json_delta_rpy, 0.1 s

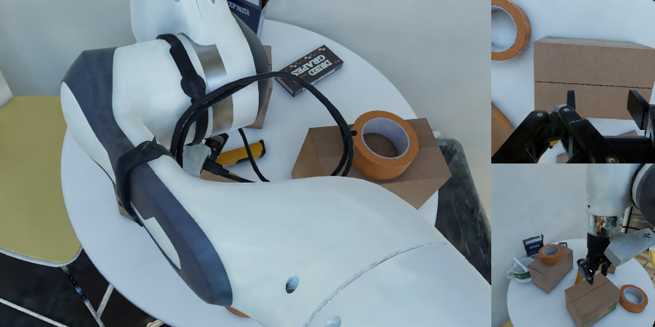R 521 185 207, -2 0 -100, 45 90 -1, 55. Camera 152 183 824, 50 -14 -85, -7 -99 12

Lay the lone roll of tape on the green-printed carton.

{"arm": {"position": {"x": -14.2, "y": 1.3, "z": -2.9}, "rotation": {"roll": 0.0, "pitch": 0.1, "yaw": 1.6}, "grip": 0.64}}
